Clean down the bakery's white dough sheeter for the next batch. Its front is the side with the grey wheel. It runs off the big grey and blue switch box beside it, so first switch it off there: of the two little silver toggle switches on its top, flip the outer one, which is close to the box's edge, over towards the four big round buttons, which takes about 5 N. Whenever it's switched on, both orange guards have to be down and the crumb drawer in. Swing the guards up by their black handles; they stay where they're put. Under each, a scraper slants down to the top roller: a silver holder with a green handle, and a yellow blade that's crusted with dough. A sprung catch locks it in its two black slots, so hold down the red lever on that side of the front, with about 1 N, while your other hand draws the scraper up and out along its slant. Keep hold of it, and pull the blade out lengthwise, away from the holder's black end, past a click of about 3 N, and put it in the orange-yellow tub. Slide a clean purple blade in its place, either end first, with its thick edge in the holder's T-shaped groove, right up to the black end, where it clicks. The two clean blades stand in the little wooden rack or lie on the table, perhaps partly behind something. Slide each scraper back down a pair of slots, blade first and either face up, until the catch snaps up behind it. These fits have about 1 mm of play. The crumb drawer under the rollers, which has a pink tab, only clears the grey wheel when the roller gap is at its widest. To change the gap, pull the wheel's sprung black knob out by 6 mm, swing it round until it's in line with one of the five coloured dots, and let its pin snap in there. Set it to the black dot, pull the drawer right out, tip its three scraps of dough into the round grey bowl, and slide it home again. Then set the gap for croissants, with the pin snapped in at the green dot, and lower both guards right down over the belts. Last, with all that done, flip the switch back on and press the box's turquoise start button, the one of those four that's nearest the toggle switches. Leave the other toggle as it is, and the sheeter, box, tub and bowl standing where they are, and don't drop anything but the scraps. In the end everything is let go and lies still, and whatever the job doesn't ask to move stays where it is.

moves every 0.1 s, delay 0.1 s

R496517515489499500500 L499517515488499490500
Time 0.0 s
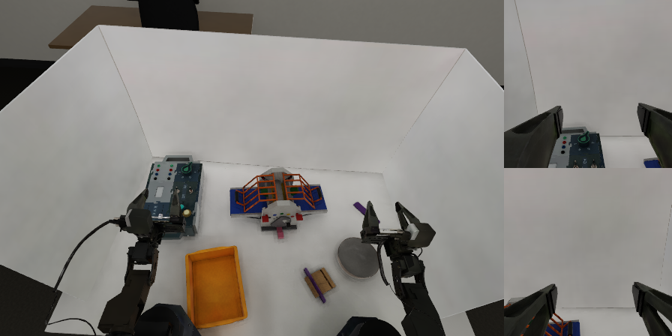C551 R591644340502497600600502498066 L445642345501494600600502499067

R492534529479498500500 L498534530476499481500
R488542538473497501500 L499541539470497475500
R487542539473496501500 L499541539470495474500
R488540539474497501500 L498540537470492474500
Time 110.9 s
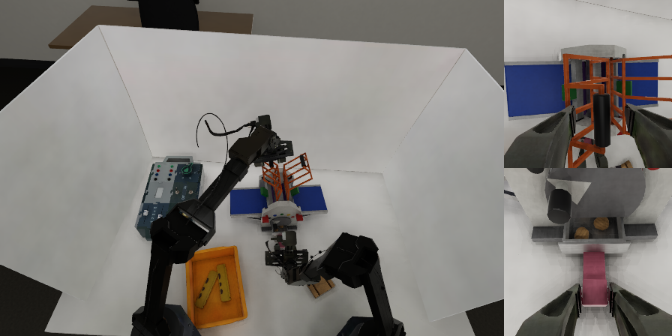C551 R535739346494565576600501507022 L521667391518592535597478506043

R502498455500499500490
R508498458500500500490
R513488469
R518478479
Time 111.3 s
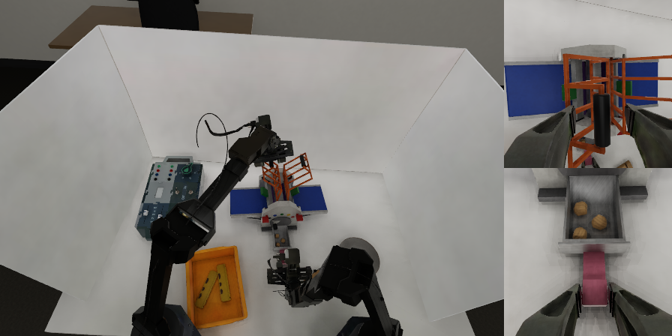C551 R537738332494566575600500508022 L521667391518592535597478506043

R524469484
R528466483
R530466482501503499490
R531467484501507499490
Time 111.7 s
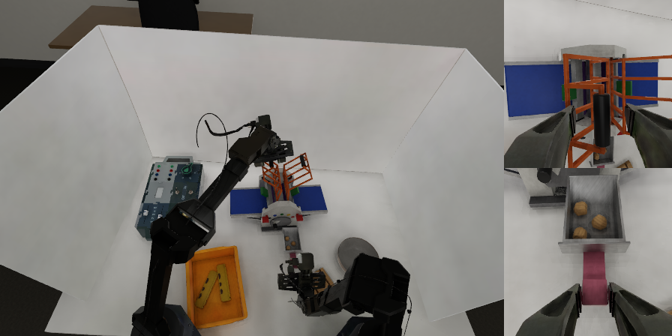C551 R547727326496564576600501505022 L521667391518592535597478506043

R527477488500517500490
R524487491499525500490
R520496492498532499490
R515498495499536500490
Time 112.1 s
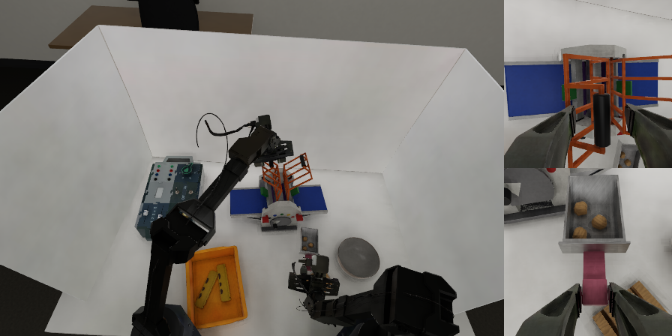C551 R556721323517565574597500477022 L521667391518592535597478506043

R512501496499539500490
R513502497499540500490
R513501498499541500490
R514501498499543500490
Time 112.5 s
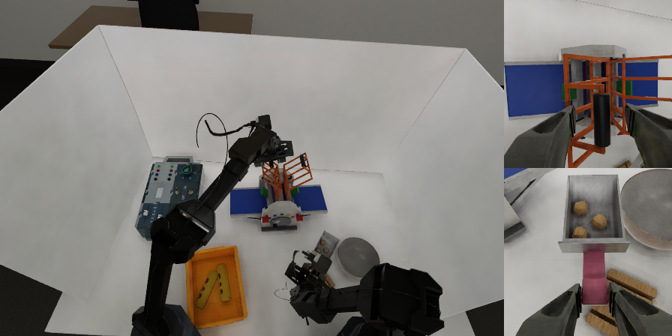C551 R561720322549565558576501435022 L521667391518592535597478506043

R515499499497542501490
R515498499496541503490
R516492502493530512490
R516487503490520519490
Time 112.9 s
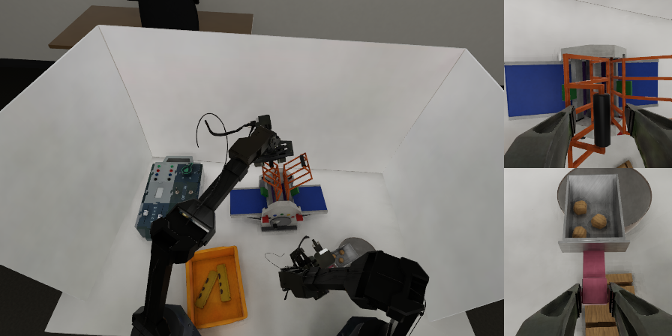C551 R568720321567570526536500407022 L521667391518592535597478506043

R513482506490510526490
R514481506490505528490
R513483505491502528490
R512485505492501528490
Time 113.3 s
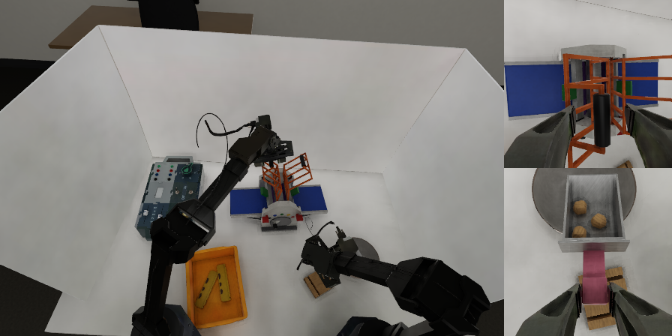C551 R573713323542590511528498404022 L521667391518592535597478506043

R511486505493501526490
R510487505493501524490
R510488505494501522490
R511488507495501522490
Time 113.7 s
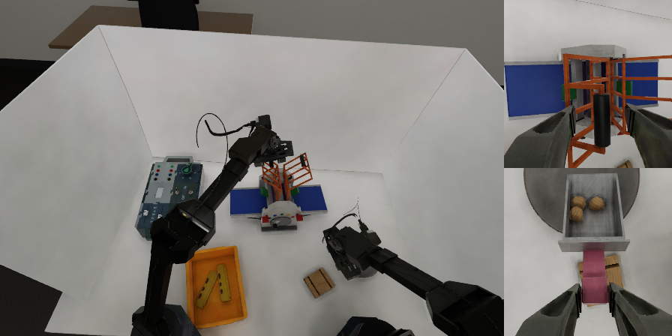C551 R578709324514599501529497404022 L521667391518592535597478506043

R512487510496501521490
R512486512496502521490
R513485514495502522490
R515486515495502522490
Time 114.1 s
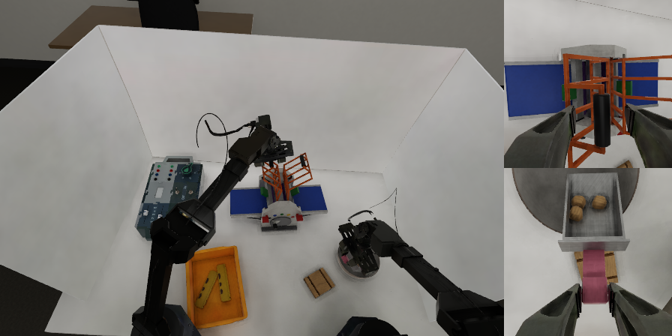C551 R583706324492600495530497405022 L521667391518592535597478506043

R518489516494502523490
R521489517495501524490
R520488518494499526490
R518489519492497528490
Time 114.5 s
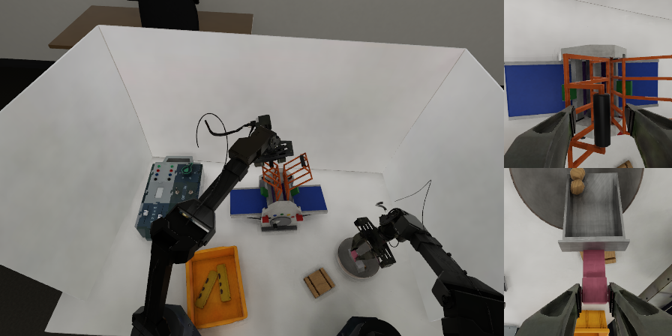C551 R590702327460591486530498405022 L521667391518592535597478506043

R510492516495497519490
R504495512499499509490
R500497509502499503490
R499498508503499501490
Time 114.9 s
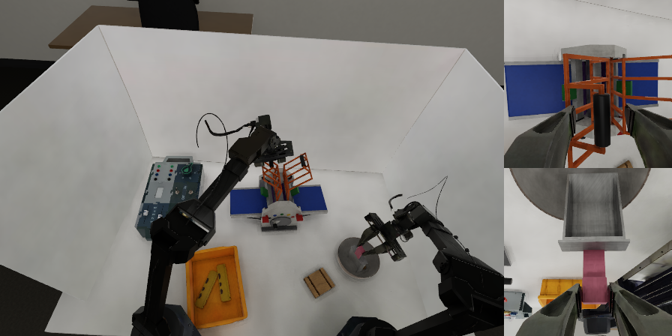C551 R593700329446582480532497405022 L521667391518592535597478506043

R500498508503499500490
R500498508
R500500505
R500500503
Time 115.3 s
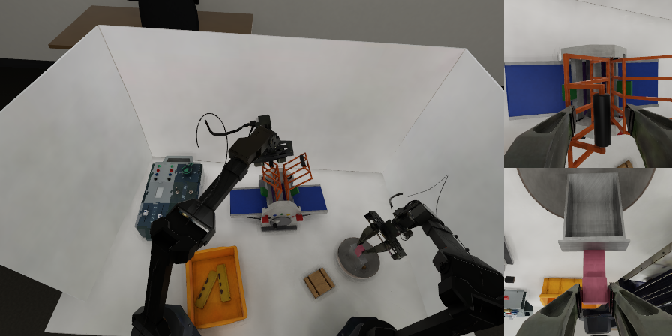C551 R593700330446582481532499405022 L521667391518592535597478506043

hold
hold
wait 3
R497496500503499494490
R495491500505498487490
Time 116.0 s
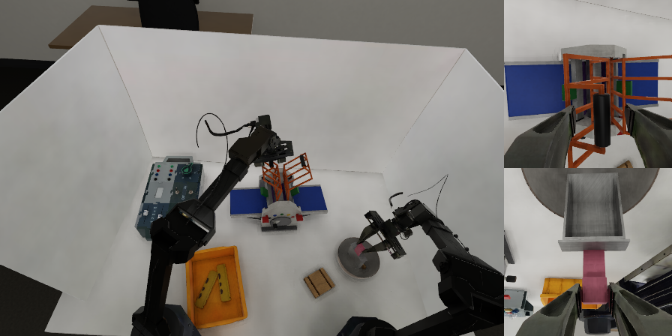C551 R593700331447583481533500405022 L521667391518592535597478506043

R493488497507496481490
R491489493507495480490
R493496487510494475490
R496501482513493470490
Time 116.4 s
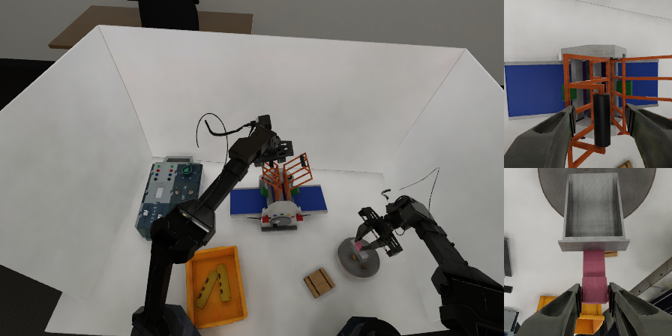C551 R590696331471595487538499408022 L521667391518592535597478506043

R496504481516490471490
R496504483518488473490
R495505485519486478490
R493506488519485481490
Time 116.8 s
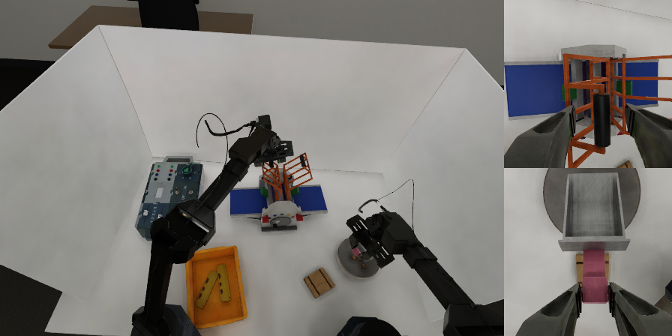C551 R587696326501600503548502412022 L521667391518592535597478506043

R491508489518483484490
R489509490517481486490
R486512491515480488490
R484515492513479489490
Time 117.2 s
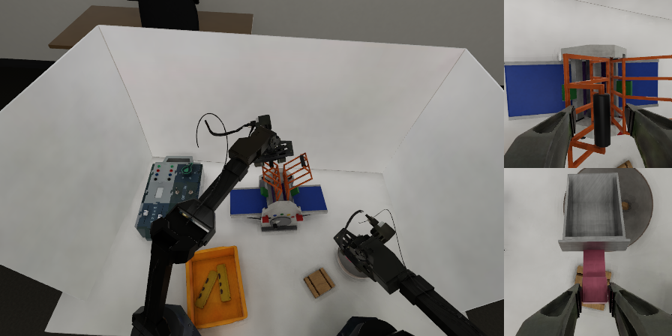C551 R582698323516595526566510425022 L521667391518592535597478506043

R482518492511478489490
R481520491510477488490
R478523491508475488490
R478525490507473487490
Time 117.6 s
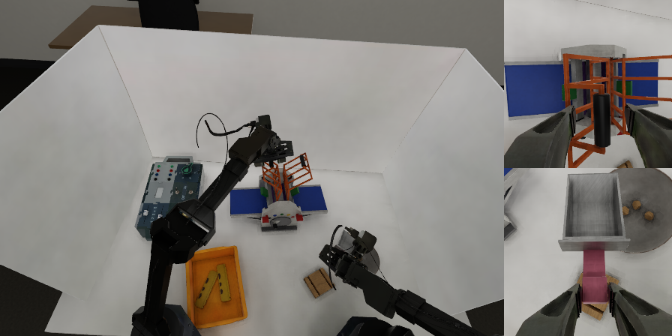C551 R574703320518588544584510446022 L521667391518592535597478506043

R477527492508473486490
R476529493508473485490
R475529496508474486490
R477529499508475487490
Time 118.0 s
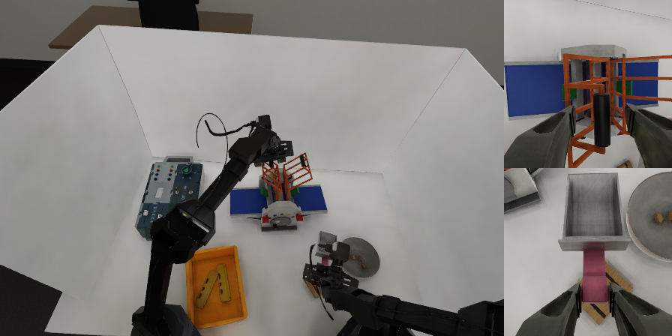C551 R562713318514580558598499479022 L521667391518592535597478506043

R476529505508479490490
R476529509507482494490
R470528515507486500490
R463526520506487506490
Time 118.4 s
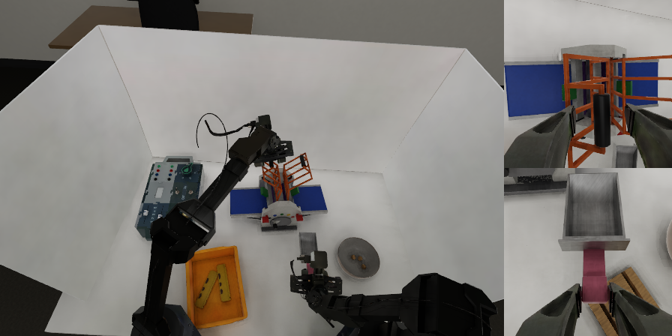C551 R552722321506574567600494498022 L521667391518592535597478506043

R463526520504490506490
R469526518502494505490
R476524516501497503490
R481522514
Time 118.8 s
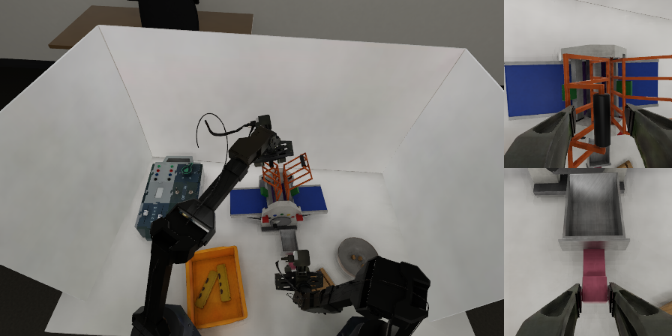C551 R539731327494572569600501508022 L521667391518592535597478506043

R491514512
R498507510
R502502509
R503501508
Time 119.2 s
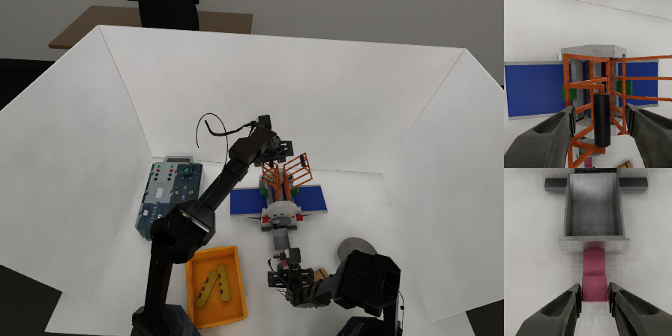C551 R536735330493572569600501509022 L521667391518592535597478506043

R503500506
R504500503
R504500502
R505500502
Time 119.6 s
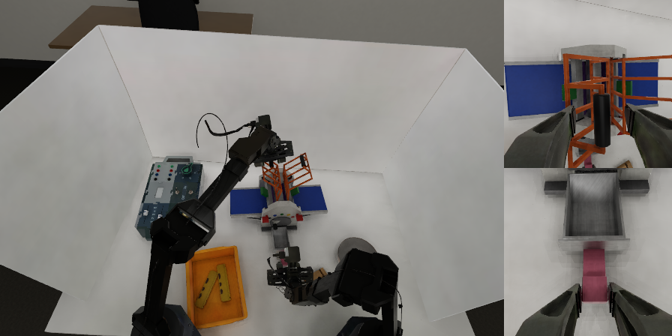C551 R536736331493572569600501509022 L521667391518592535597478506043

R505500502
R505500502
R504499502
R503499501
R503500500
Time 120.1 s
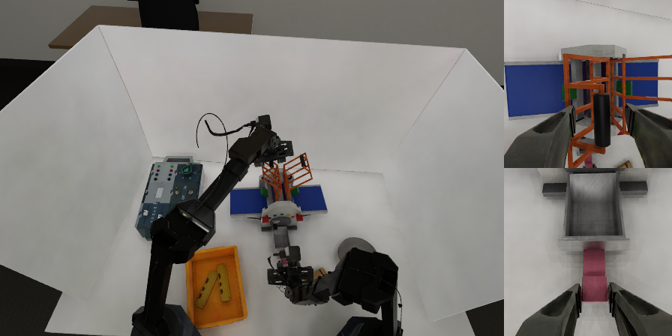C551 R536736332494571570600501508022 L521667391518592535597478506043

R503500499
R502500499
hold
hold
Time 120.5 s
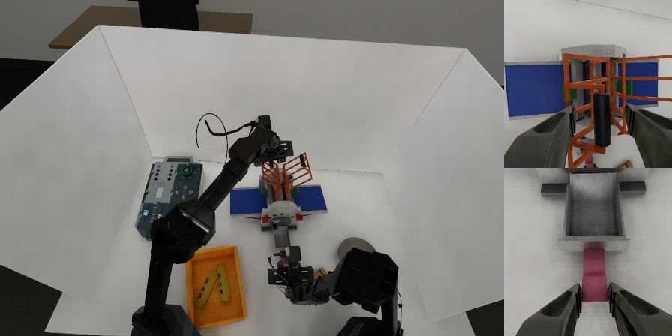C551 R537736332494571570600501508022 L521667391518592535597478506043

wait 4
R500500501
R500501502
R499502503
R498503503
R498503502
R497502502
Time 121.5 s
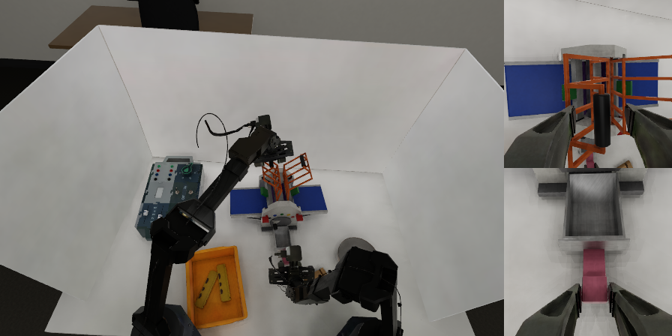C551 R537736332494572570600500508022 L521667391518592535597478506043

R496501502
R496500502
R496500502
R496500502
R497501501
R498500501
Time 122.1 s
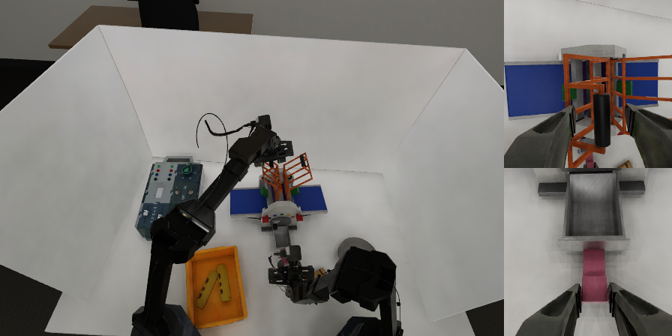C551 R537736333494572570600501508022 L521667391518592535597478506043

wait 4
R500501500
R501503501
R501503503
R501502506
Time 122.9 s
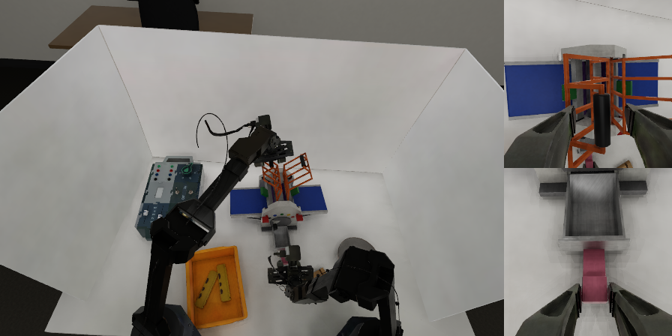C551 R536737333494571570600501508022 L521667391518592535597478506043

R501501508
R500501508
R498501508
R498501507
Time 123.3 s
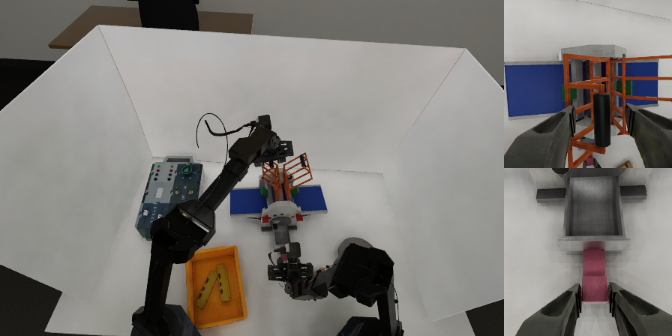C551 R536737336494571570600502507022 L521667391518592535597478506043

R499501504
R499501502
hold
hold
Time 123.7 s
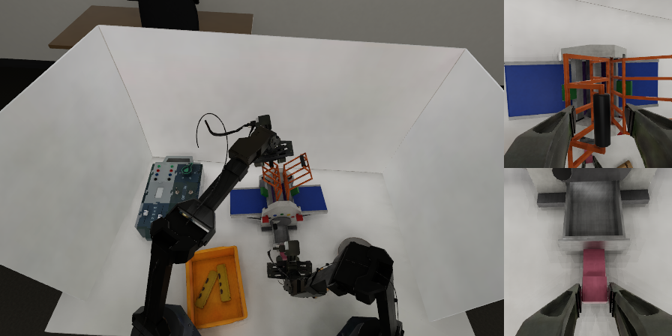C551 R536737337494571570600502507022 L521667391518592535597478506043

hold
hold
hold
hold
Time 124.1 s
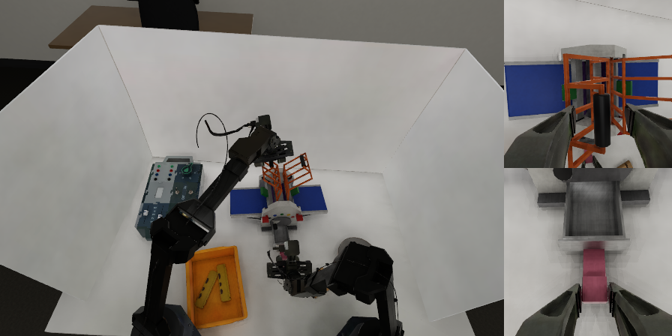C551 R536737337494571570600501507022 L521667391518592535597478506043

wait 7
R502501510
R504502520500501500490
R503501526
R500499527
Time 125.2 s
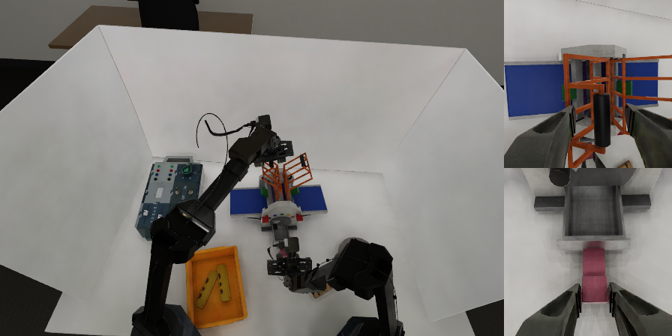C551 R536738341494572569600501508022 L521667391518592535597478506043

R499499526
R499498526
R497498526
R498498526
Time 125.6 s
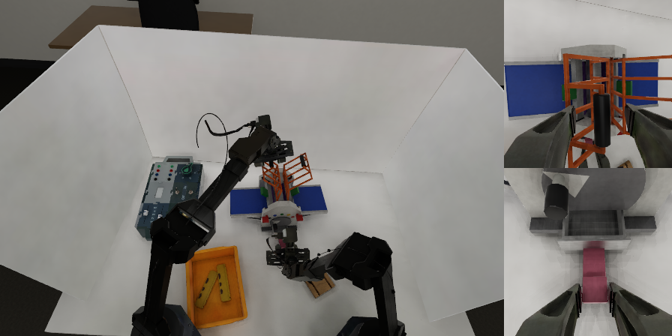C551 R536738349494572569600500508022 L521667391518592535597478506043

R498497523501501501490
R497497519
R497497515
R496497513
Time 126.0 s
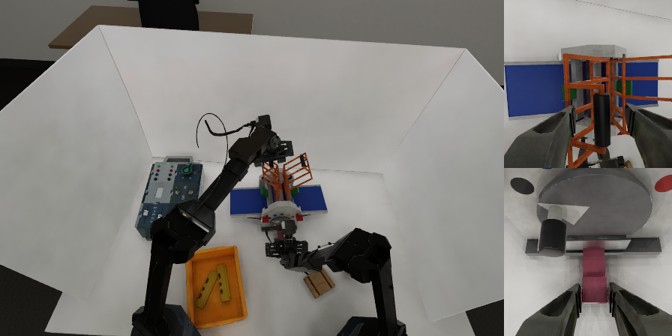C551 R535739356494572569600501508022 L521667391518592535597478506043

R497497509
R499497506
R499497503
R499497500
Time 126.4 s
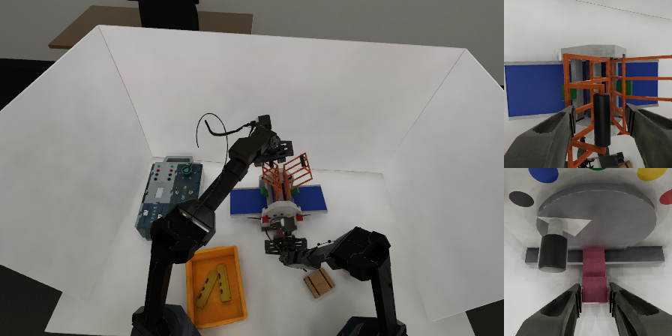C551 R535739358494572569600501508022 L521667391518592535597478506043

R499497501
R499497500
R500497501
R500497501
R500497501
R499497500
R500497501
R499497501
R500498500
R500497501
R499497501
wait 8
R499499500501499500517
R499499500501499500517
R500500500500499500514
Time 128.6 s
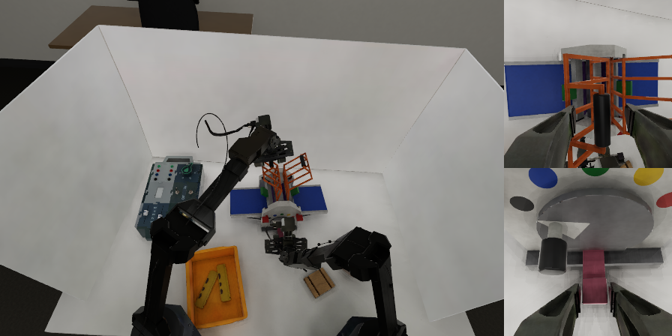C551 R535737359494570571600501507036 L521667391518592535597478506043

R502504498
R502504497
R502504498
R501503498
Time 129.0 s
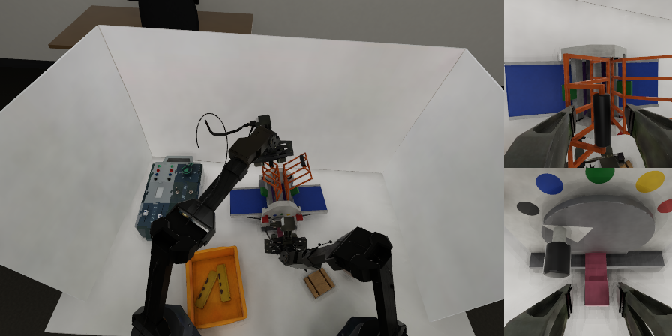C551 R534737358493571570600501508037 L521667391518592535597478506043

R502495488503501500500
R503486477508502500500
R494475484503501500500
R486470495497500499500
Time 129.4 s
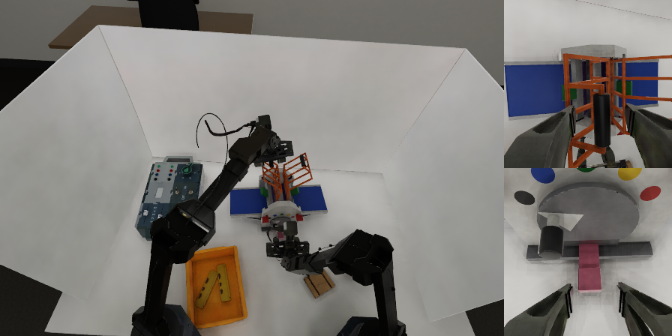C551 R535734353495568573600500507037 L521667391518592535597478506043

R487472505493501500500
R484474511492502501500
R487483515494502502500
R490489518497503503500
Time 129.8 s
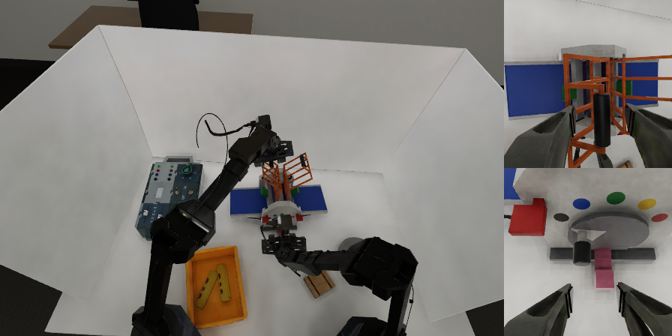C551 R531727354496574567600498508037 L521667391518592535597478506043

R491493520500502502500
R490495520
R493498514
R496501508
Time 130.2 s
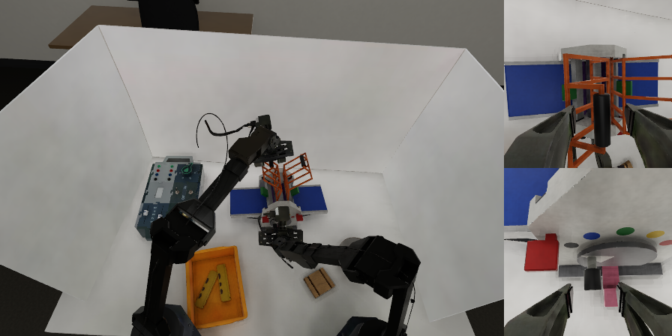C551 R529724359495574567600501506037 L521667391518592535597478506043

R497501505
R497501504
R497501504
R498501505
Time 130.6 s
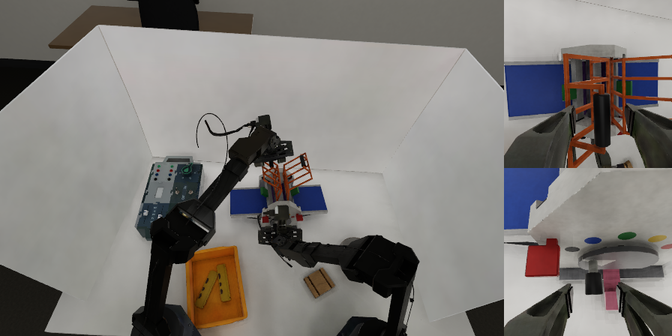C551 R528724360495574567600501506037 L521667391518592535597478506043

R499501503500499500462
R500500502500500500462
R499500501500500500477
R499500500500499500485
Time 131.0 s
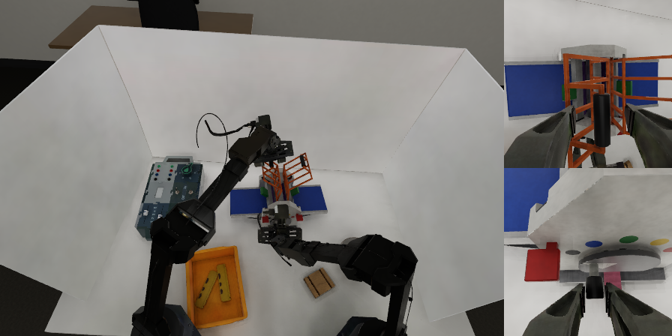C551 R528724360495575566600501506015 L521667391518592535597478506043

R499500501500499500485
R499500501500500500485
R499501495
R499502488
R499502489
R500502490
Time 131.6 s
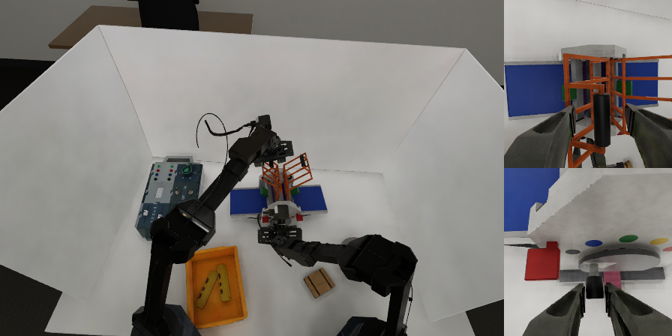C551 R528724360496574567600500506015 L521667391518592535597478506043

R500502491
R500502492
R500502492
R500502492
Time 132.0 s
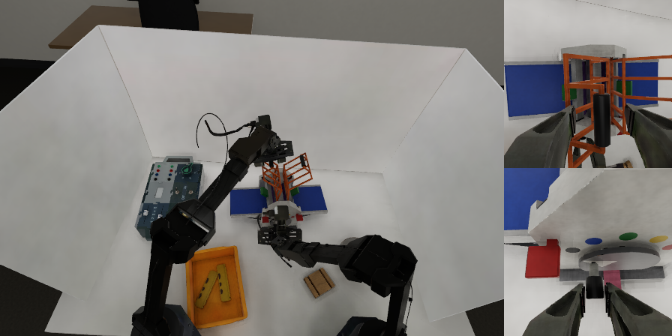C551 R528724360496574567600500506015 L521667391518592535597478506043

R500502493
R500502495
R500502497
R499501498
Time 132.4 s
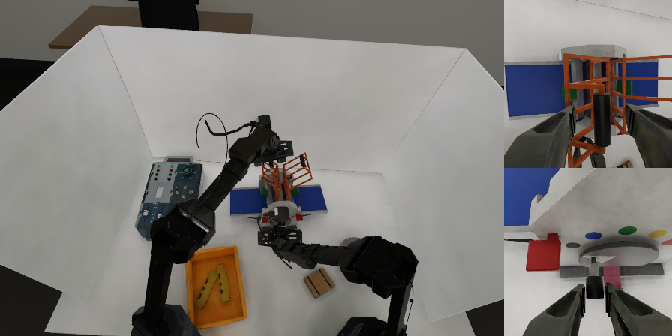C551 R528724359496574567600500506015 L521667391518592535597478506043

R499501498
R499501498
hold
R499501498
R499501498
R499501498
R499501498
R499501498
R499501498
R499501498
R499501498
hold
R499501498
R499501498
hold
R499501498
R499501498
R499501498
R499501498
R499501498
R503497499 L500500501500500500460
R507494500 L501499500500500500460
R510492500 L480505499500499500472
R512492501 L459512499500498500490
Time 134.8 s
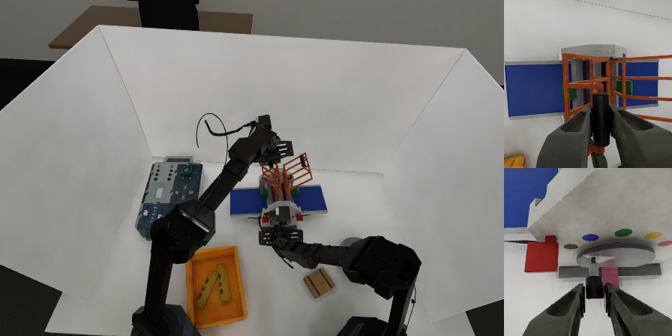C551 R530723359495574567600501506015 L520667391518592535597478506011

R512494501499499500490 L447522497500498500490
R512495500 L445529497500498500490
R509497500 L450539496
R504499499 L455546496
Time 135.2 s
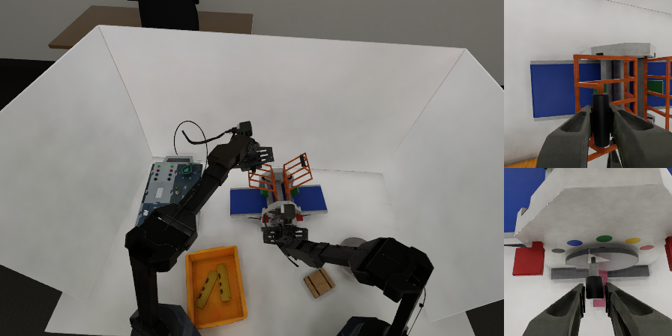C551 R533721359495574567600502506015 L505674389518592535597478506011

R501500503 L464554496500499500490
R500500508 L471558496
R500500507 L482564497
R501500507 L491567497499500500490
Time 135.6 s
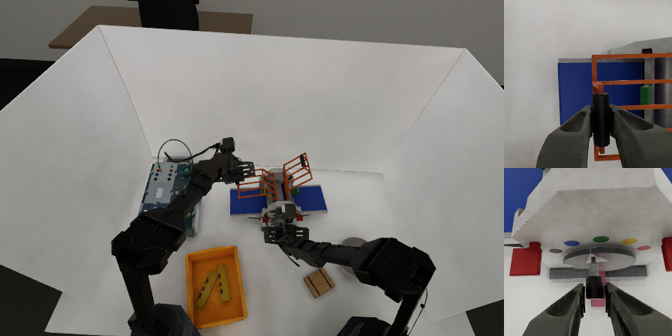C551 R533721359494575566600502506015 L492692389518591537597478507011

R502501506500500499514 L500565498
R502500506500500498507 L506558499
R506500508 L509544499
R510498511 L510533499
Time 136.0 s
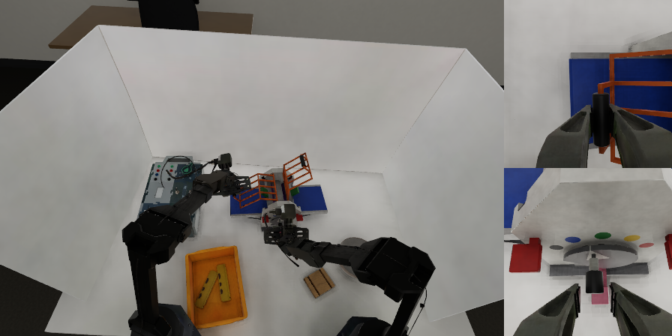C551 R533722358494576565600501507022 L490712388517592536598479507011

R512498512 L508524499
R514497513 L508520499
R514497510 L507515498
R515497509 L505510499
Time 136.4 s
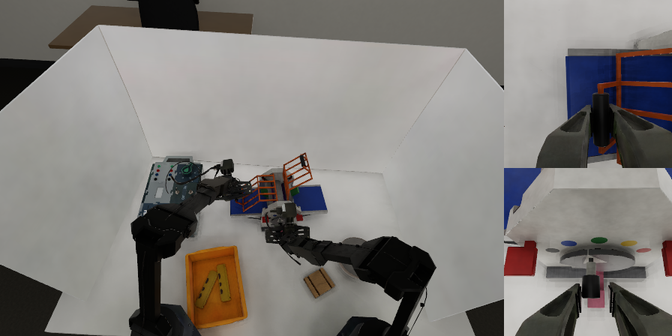C551 R534722360493576565600501509022 L492717388517592536597479507011

R514497509502503500500 L504507498
R511495509502503501500 L504506498
R502493503502502501514 L504506498
R494491497501502500514 L504506498
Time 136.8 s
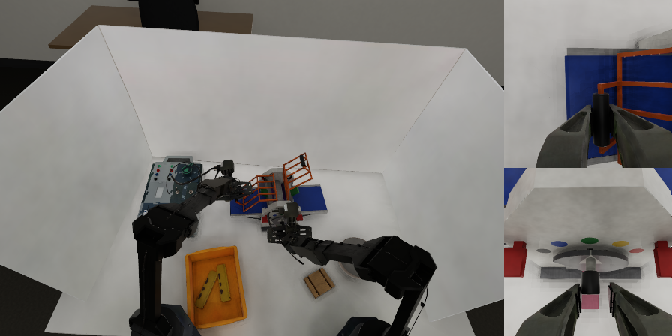C551 R536722360494576565600501509025 L492718388517592536597479507011

R494491497501502500508 L503504499
R495491500 L502503499
R500492505 L502502499
R501491508503501501500 L502501499
